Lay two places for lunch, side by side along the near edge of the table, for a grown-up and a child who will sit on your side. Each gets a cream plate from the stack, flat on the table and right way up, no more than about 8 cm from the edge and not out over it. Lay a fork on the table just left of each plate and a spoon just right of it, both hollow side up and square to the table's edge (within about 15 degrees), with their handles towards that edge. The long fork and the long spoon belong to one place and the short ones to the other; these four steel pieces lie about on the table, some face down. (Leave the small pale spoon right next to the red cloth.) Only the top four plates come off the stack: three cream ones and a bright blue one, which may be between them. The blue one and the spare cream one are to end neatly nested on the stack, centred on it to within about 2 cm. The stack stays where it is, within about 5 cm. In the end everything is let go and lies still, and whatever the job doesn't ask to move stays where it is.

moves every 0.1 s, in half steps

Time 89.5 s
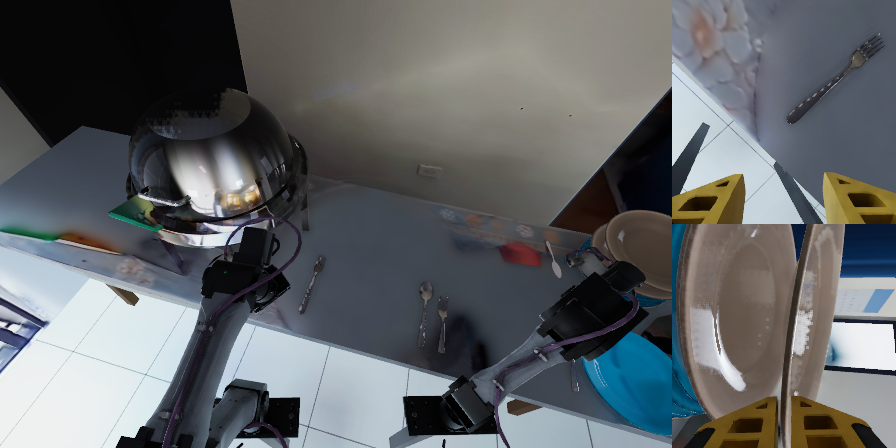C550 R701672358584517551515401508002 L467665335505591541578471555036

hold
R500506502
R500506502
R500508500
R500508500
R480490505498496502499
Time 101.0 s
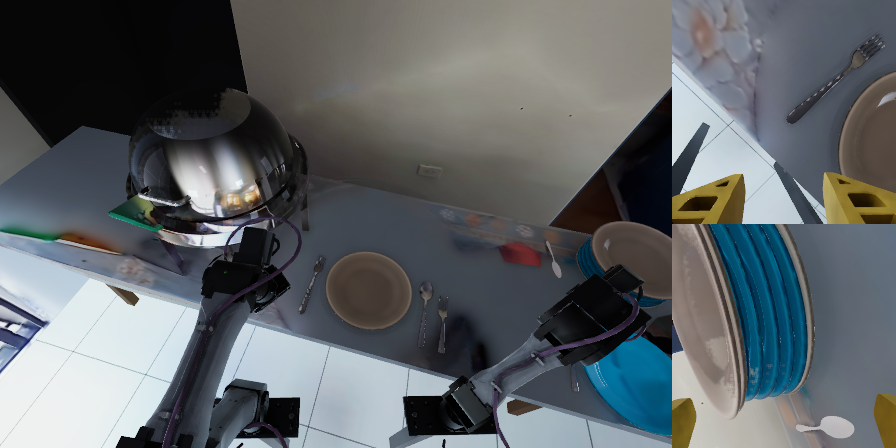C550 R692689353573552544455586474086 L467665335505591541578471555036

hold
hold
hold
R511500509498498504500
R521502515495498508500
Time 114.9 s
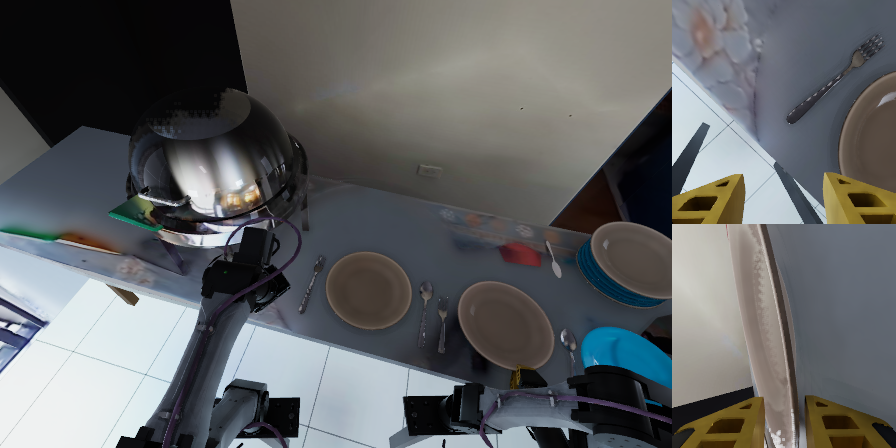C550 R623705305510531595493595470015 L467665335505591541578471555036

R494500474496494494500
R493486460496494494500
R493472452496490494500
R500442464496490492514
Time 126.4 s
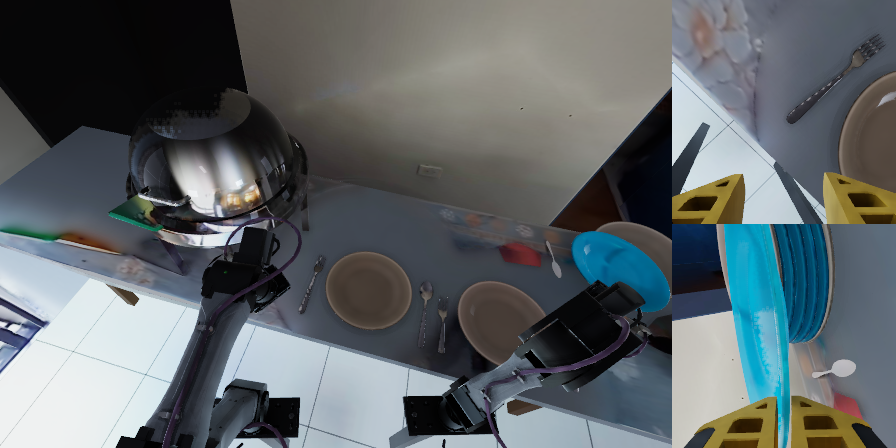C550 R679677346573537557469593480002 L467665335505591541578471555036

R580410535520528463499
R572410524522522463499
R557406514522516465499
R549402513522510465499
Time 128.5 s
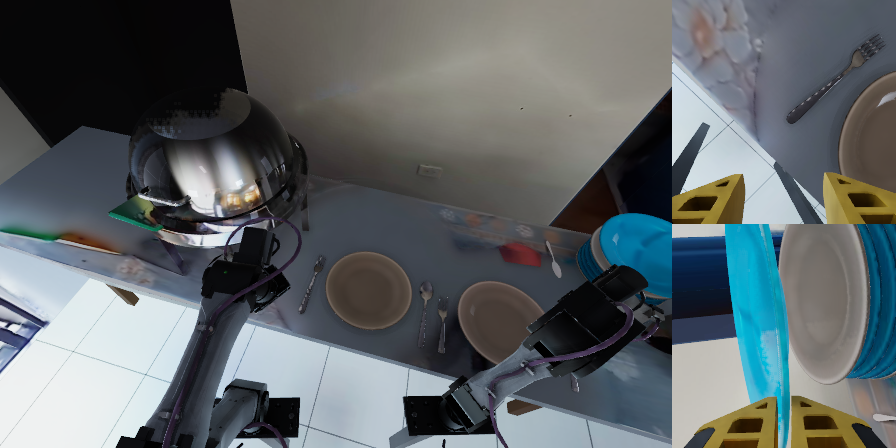C550 R691667352584519551483598492002 L467665335505591541578471555036

R557562538
R567582544
R554580537
R536566526
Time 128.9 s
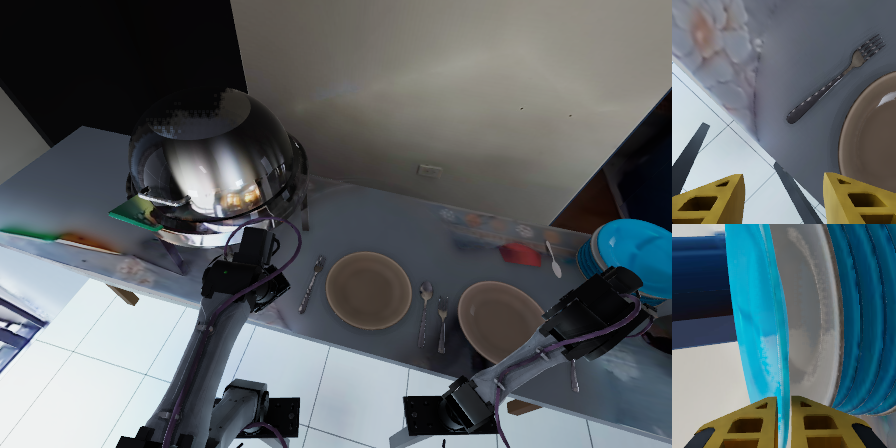C550 R701681358583522551480598490002 L467665335505591541578471555036

R517542513
R511524509504500494499
R504512508504500494499
R502510506
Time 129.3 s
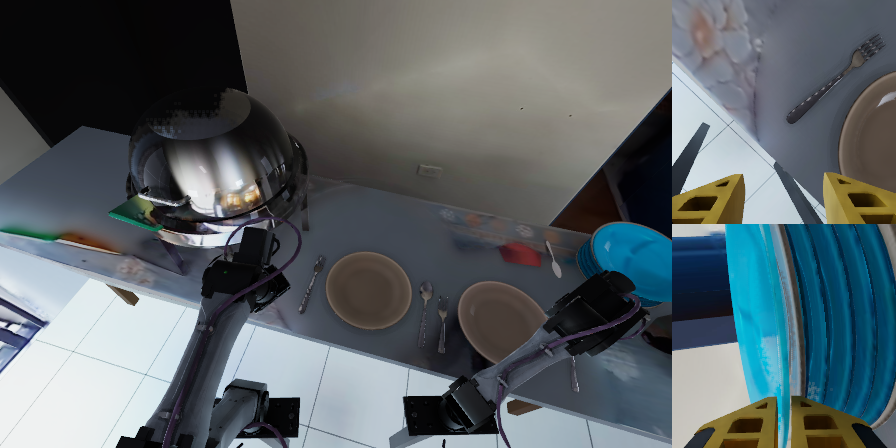C550 R703686359584521551481598490002 L467665335505591541578471555036

R506506508
R509504509
R511502511
R509504509
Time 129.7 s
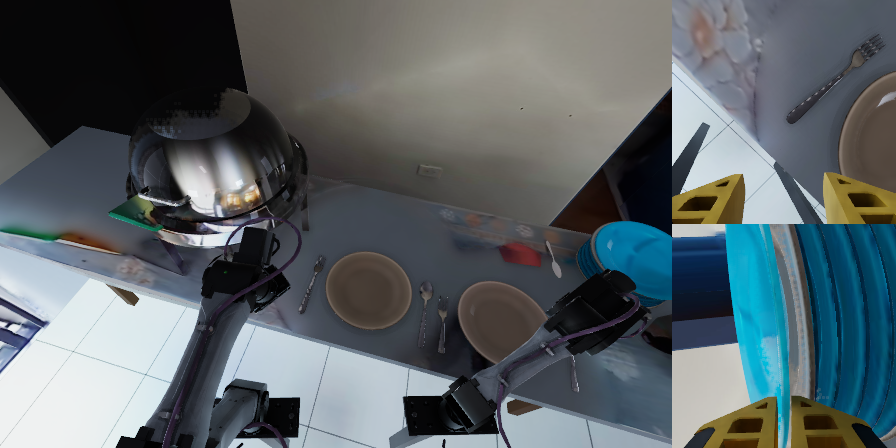C550 R705685360584518551484598492002 L467665335505591541578471555036

R504510508
R500516504
R496520502
R496520502
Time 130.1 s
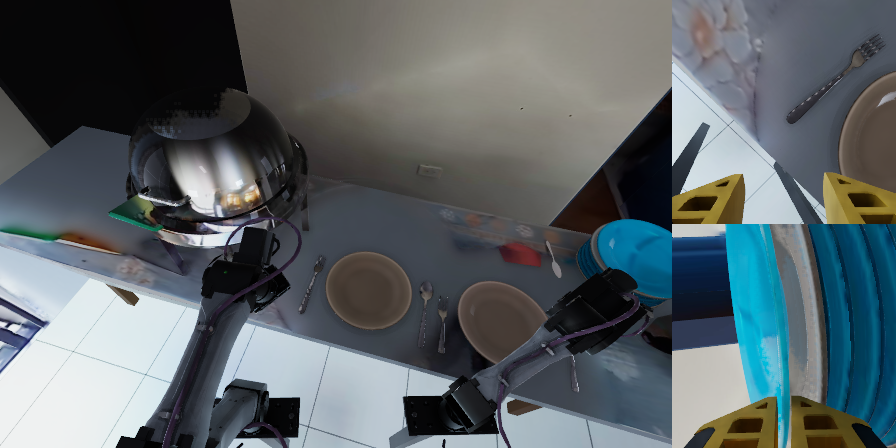C550 R705684361584517551484598492002 L467665335505591541578471555036

R496518502
R496516502
R496514502
R496510502
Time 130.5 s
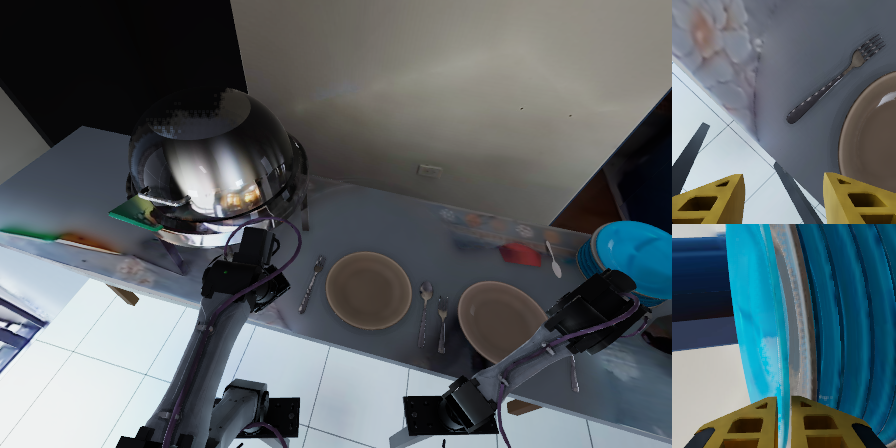C550 R705686361584518551484598492002 L467665335505591541578471555036

R496508502
R496506500
R498508498
R498506498
R498506498
R498506498
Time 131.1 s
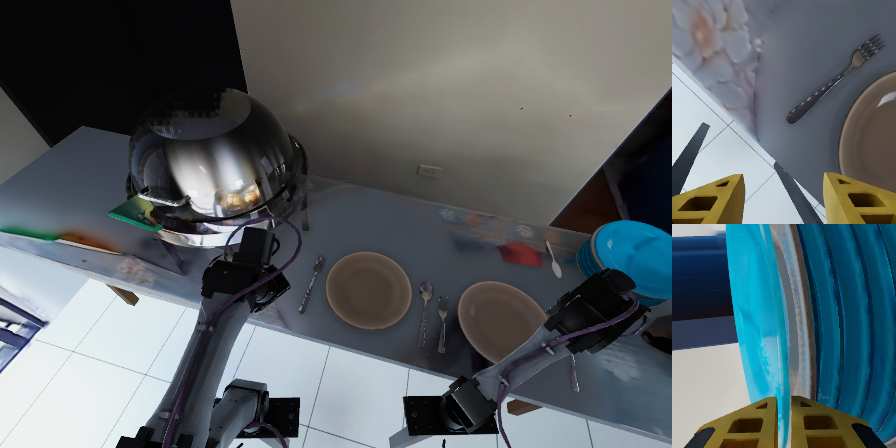C550 R705686361584518551483598492002 L467665335505591541578471555036

R498506498
R498504498
hold
hold
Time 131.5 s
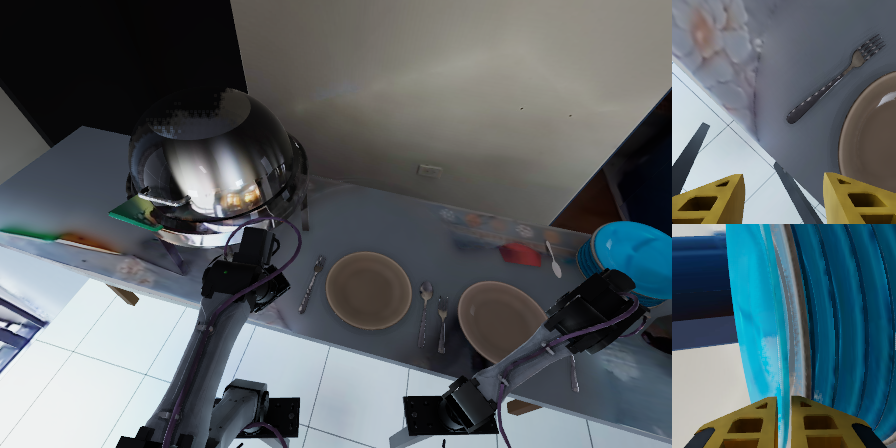C550 R705686361584519551483598491002 L467665335505591541578471555036

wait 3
R500502500
R502502502
R504502502
R504504502
R504502502500500500515
R504502502500500500515
R504502502500500500511
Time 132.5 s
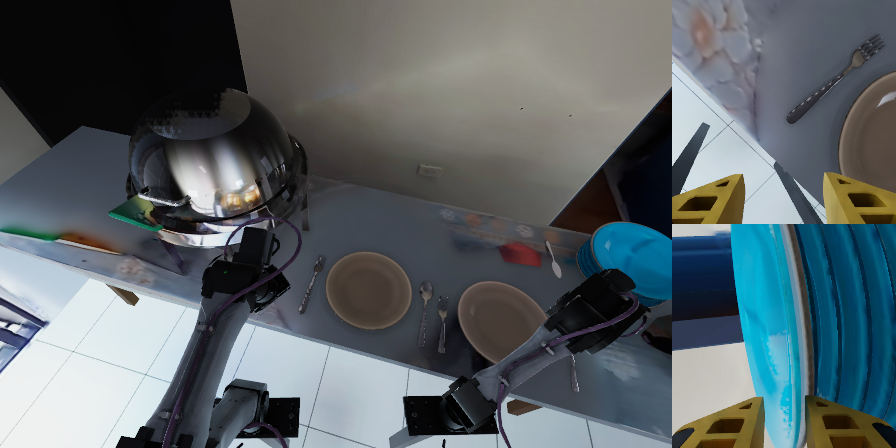C550 R705686361584518551483598492016 L467665335505591541578471555036

R504506502
R504508502
R504508502
R496510498
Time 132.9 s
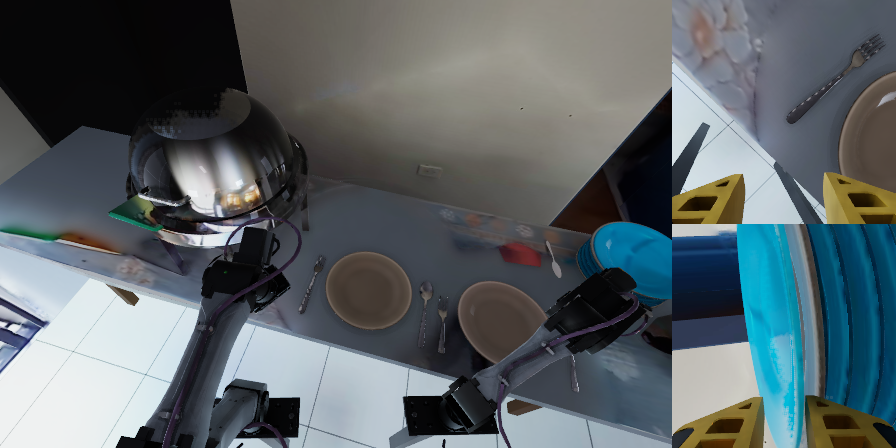C550 R706685361584517551484598492016 L467665335505591541578471555036

R490514493
R475514484
R458512475
R442500464498500504509
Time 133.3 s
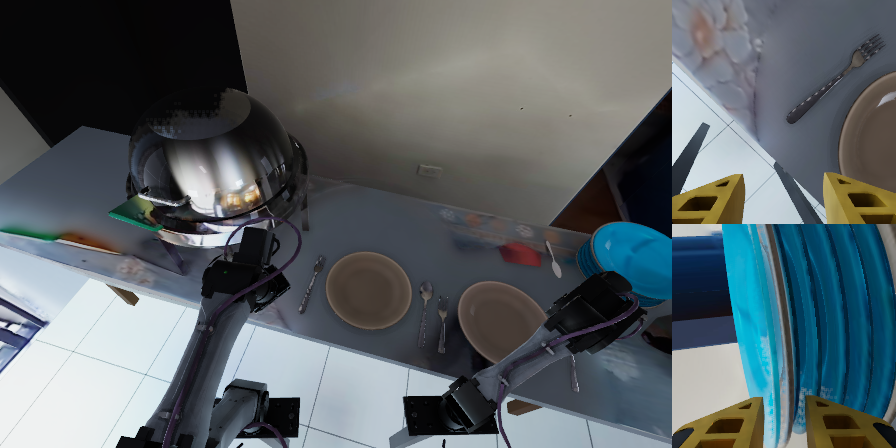C550 R703690359583522551481598490018 L467665335505591541578471555036

R431470458500500500509
R442436464505500492510
R454426471507500490506
R471446482505500492500
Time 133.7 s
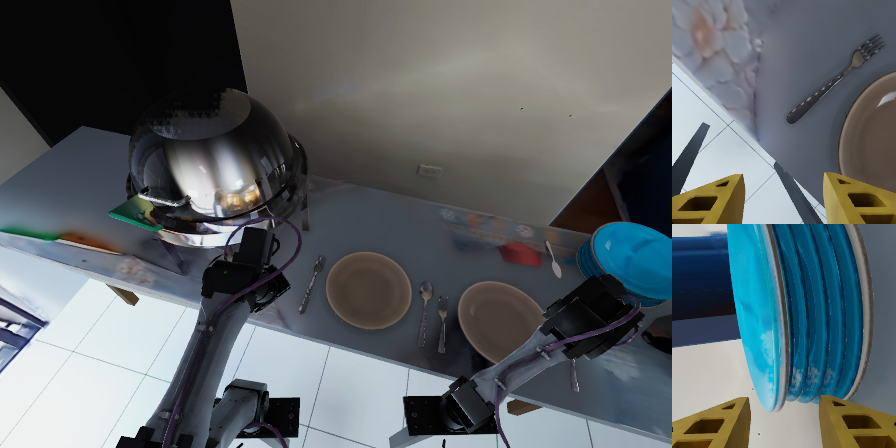C550 R695685355584521551482598491030 L467665335505591541578471555036

R477472487
R483486489
R483488489
R483488491
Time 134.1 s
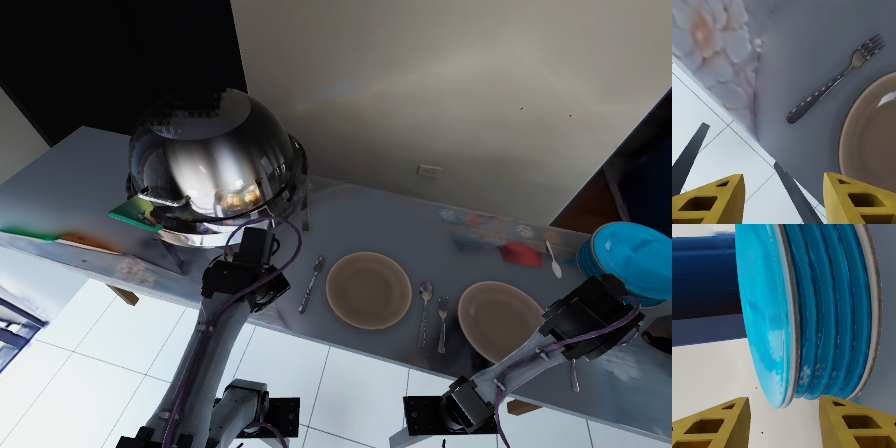C550 R695684355584520551482598491030 L467665335505591541578471555036

R483488491
R488486493
R494484496
R498490498
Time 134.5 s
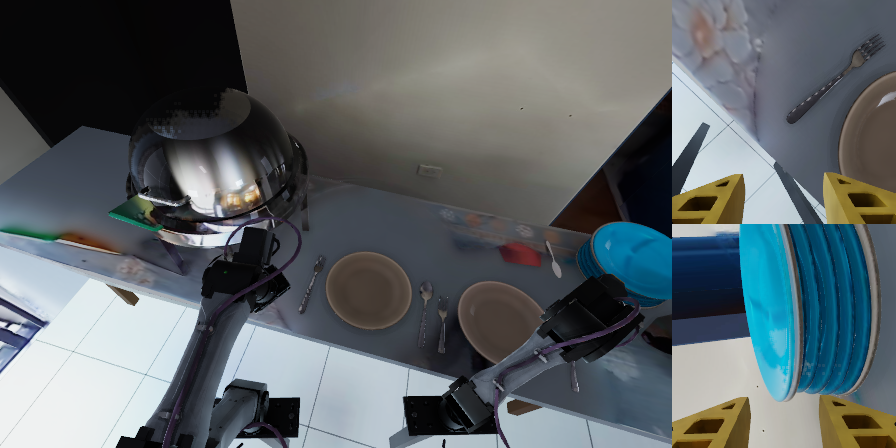C550 R693683354584519551483598491030 L467665335505591541578471555036

hold
R498504500
R498504500
hold
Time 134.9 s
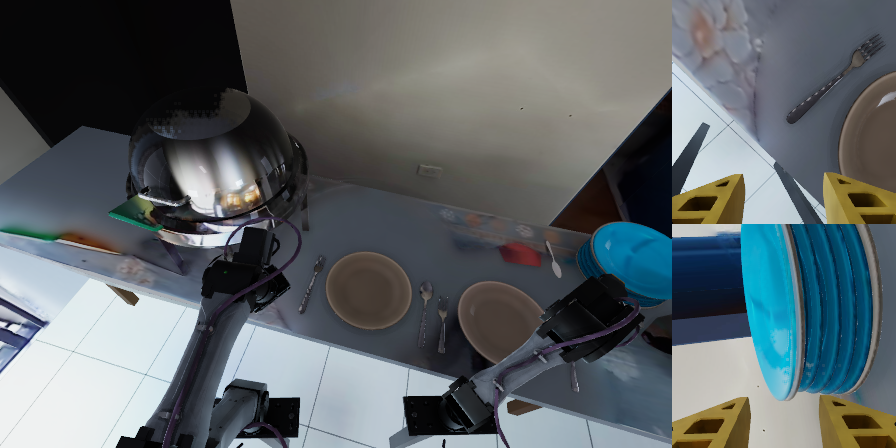C550 R693683353584519551483598491030 L467665335505591541578471555036

hold
hold
hold
hold
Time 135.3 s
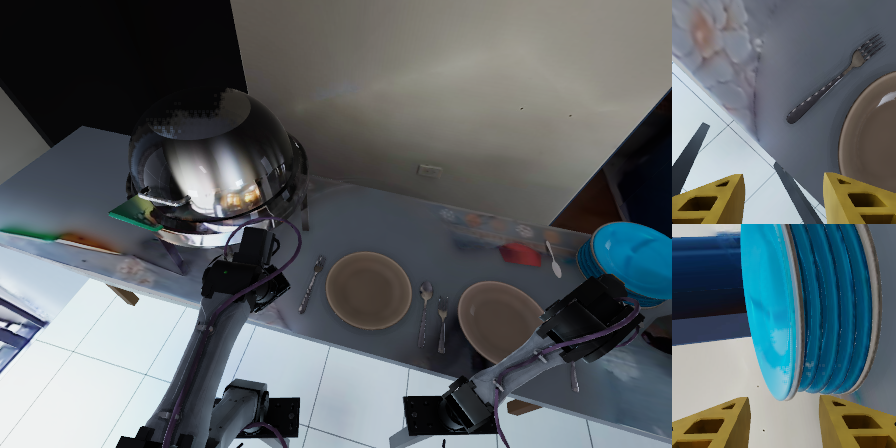C550 R693683353584519551483598491030 L467665335505591541578471555036

hold
hold
hold
hold
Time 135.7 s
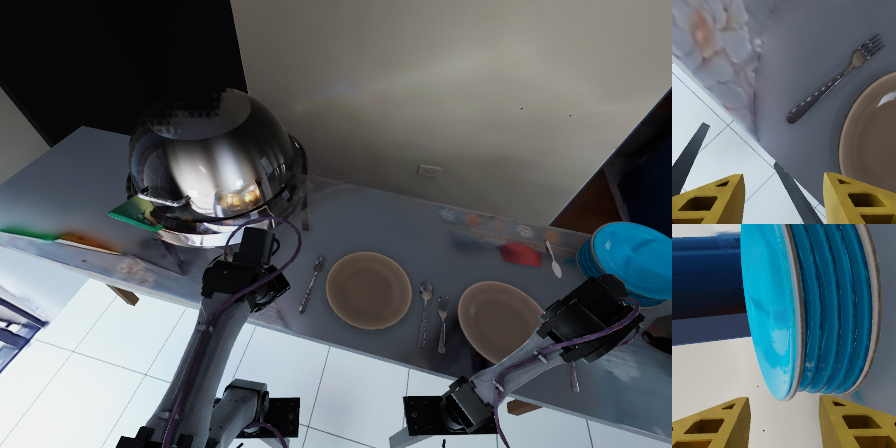C550 R693683353584519551483598491030 L467665335505591541578471555036

hold
hold
hold
hold
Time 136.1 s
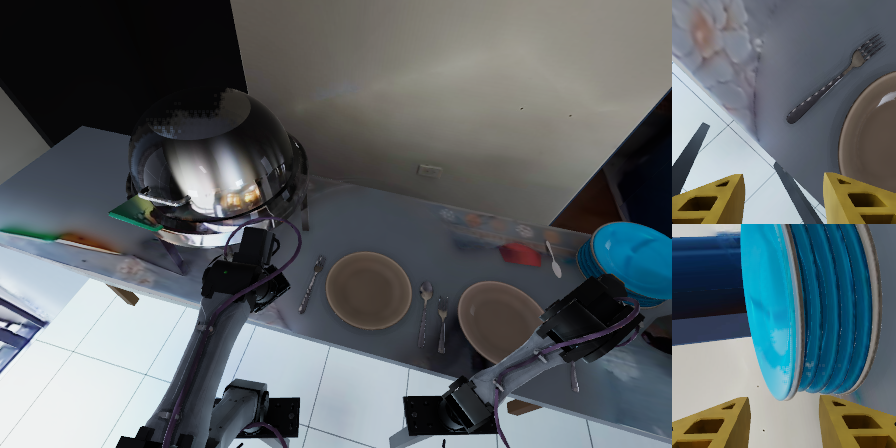C550 R693683353584519551483598491030 L467665335505591541578471555036

done
